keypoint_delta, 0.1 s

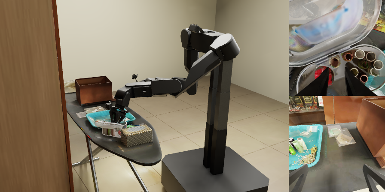R -113 716 2008, -88 36 -30, -32 2 95, 99. L -167 753 1610, -28 89 -36, -78 1 63, 28. Camera 823, 0 34 94, 100 0 0

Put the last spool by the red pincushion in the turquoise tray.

L498493496500497491494497498
